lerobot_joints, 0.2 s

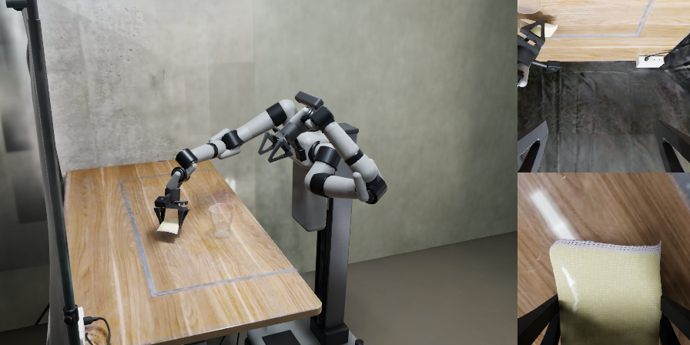R joints -60 1 -45 -64 14 71 -43, 616 41 52, 17 29 -94, 82 -57 -3, 70. L joints 52 94 134 -119 33 -67 -100, 320 250 351, 77 0 -64, 1 100 2, 89. Torso joints 599. Base. Camera 888 1672 849, -33 -88 -34, -93 36 0
{"right_j1.pos": -60.1, "right_j2.pos": 0.8, "right_j3.pos": -44.6, "right_j4.pos": -64.0, "right_j5.pos": 13.8, "right_j6.pos": 71.2, "right_j7.pos": -43.0, "right_grip.pos": 77, "left_j1.pos": 52.0, "left_j2.pos": 93.7, "left_j3.pos": 134.3, "left_j4.pos": -119.4, "left_j5.pos": 32.8, "left_j6.pos": -67.0, "left_j7.pos": -99.5, "left_grip.pos": 99, "t1.pos": 598.7, "forward.pos": 0.0, "left.pos": 0.0, "turn_left.pos": 0.0}

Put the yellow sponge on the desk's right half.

{"right_j1.pos": -62.5, "right_j2.pos": 11.0, "right_j3.pos": -50.1, "right_j4.pos": -72.1, "right_j5.pos": 15.4, "right_j6.pos": 65.5, "right_j7.pos": -50.0, "right_grip.pos": 71, "left_j1.pos": 52.0, "left_j2.pos": 93.7, "left_j3.pos": 134.3, "left_j4.pos": -119.4, "left_j5.pos": 32.8, "left_j6.pos": -67.0, "left_j7.pos": -99.5, "left_grip.pos": 99, "t1.pos": 598.7, "forward.pos": 0.0, "left.pos": 0.0, "turn_left.pos": 0.1}
